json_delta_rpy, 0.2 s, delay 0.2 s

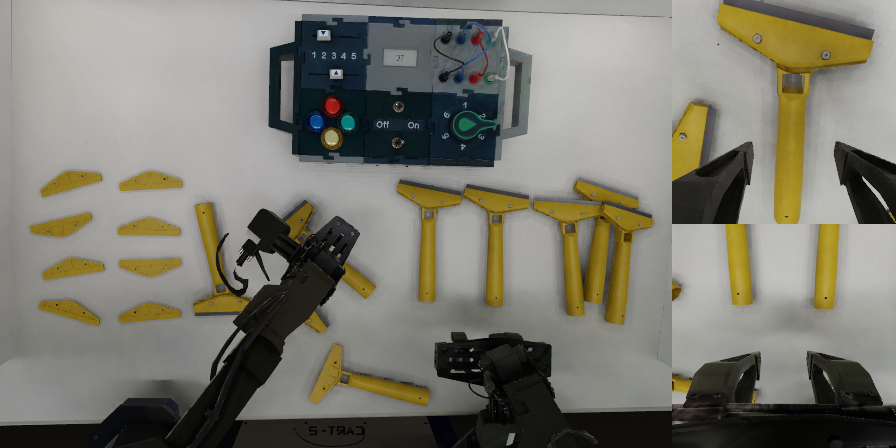R 193 -214 114, -1 1 -100, -2 -100 -1, 44. L 309 22 55, 1 -1 -100, 78 -62 1, 56. Camera 431 -9 875, -8 1 -100, 0 -100 -1

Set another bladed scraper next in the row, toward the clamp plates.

{"right": {"position": {"x": -0.3, "y": 0.0, "z": -0.3}, "grip": 0.62}, "left": {"position": {"x": 0.0, "y": 0.6, "z": -20.4}, "rotation": {"roll": 0.0, "pitch": 0.6, "yaw": 0.5}, "grip": 0.79}}
